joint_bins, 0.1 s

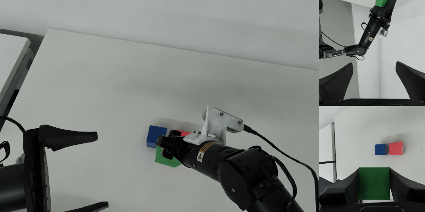R joints 38 87 -71 14 46 36, 285 -18 208, 31 47 -83, 0 -87 -49, 48. L joints -6 47 -52 -78 61 -106, 178 86 393, 42 -89 -14, 90 43 0, 87. Camera 135 -16 750, 40 8 -91, 20 -98 0

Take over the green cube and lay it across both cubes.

133 137 122 110 130 139 17 128 128 128 128 128 128 254
